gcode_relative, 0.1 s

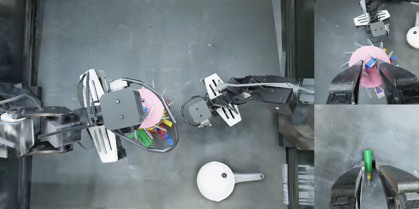R 34 -158 15, -14 23 -96, 89 46 -2, 17. L 14 37 290, 19 -67 -72, -97 -26 -1, 17. Camera -4 6 721, 6 0 -100, 0 -100 0

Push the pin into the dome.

T1 G91 G1 X0.0 Y0.0 Z0.0 A0.0 B0.0 C0.0 S0.0
T2 G91 G1 X0.0 Y0.0 Z0.0 A0.0 B0.0 C0.0 S0.0
